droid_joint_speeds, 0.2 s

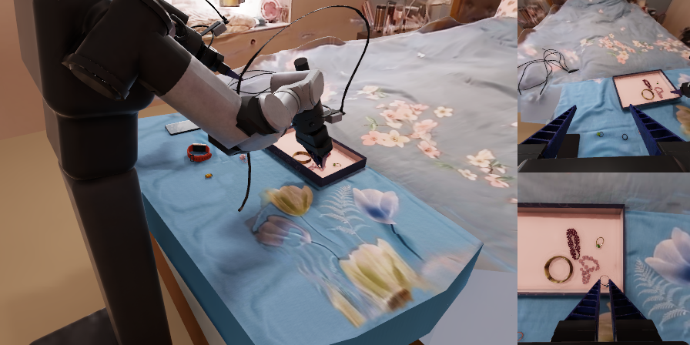R joints -51 -21 32 -69 -26 75 -56, 519 -140 48, 41 1 -91, 4 -100 1, 17. L joints -9 8 7 -137 14 82 92, 448 216 230, 81 -12 -57, -14 -99 1, 103. Camera -190 -859 695, 47 68 -56, 83 -56 0

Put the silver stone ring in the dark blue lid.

[0.12, 0.13, 0.06, 0.23, 0.20, -0.31, 0.14, 0.98, 0.00, 0.00, 0.00, 0.00, 0.00, 0.00, 0.00, 0.00]
